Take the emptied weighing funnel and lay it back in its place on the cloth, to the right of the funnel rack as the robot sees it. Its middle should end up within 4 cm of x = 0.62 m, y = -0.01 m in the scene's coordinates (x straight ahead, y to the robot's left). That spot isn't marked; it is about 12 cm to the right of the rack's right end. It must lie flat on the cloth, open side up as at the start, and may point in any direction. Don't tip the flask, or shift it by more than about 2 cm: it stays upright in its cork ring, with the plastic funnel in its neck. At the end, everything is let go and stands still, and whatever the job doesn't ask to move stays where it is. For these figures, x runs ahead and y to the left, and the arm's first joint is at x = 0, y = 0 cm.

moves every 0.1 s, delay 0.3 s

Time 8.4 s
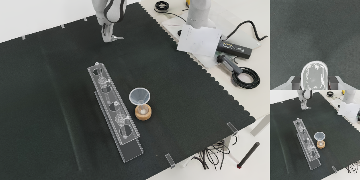C552 R452683487509600499512500599034e525547484

R480497448500522499500
R480500448500521500500
R480503448500520500500
R482511453500517499500
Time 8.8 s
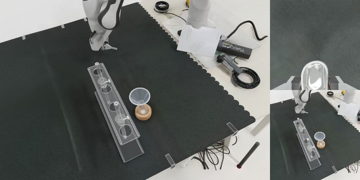C552 R444680464508600496543500590034e525549475

R483515458500514499500
R486521469500510500500
R490523476500507500500
R493523485500503500500
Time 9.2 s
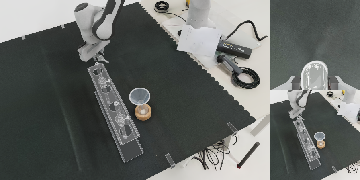C552 R438684444507600495564499577034e522556466

R494521489
R496516493
R498512495
R499505498
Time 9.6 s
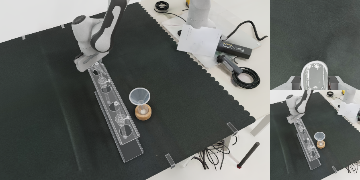C552 R435693437507600495568499573034e518564461

R499502499
hold
hold
hold
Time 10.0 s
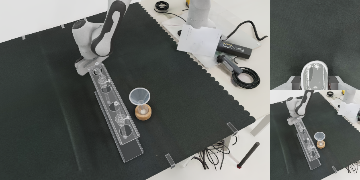C552 R434695436507600495568499573034e517567460

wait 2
R500501500499500500515
R500501500499500500515
R500501500500500500511
hold
R500498499
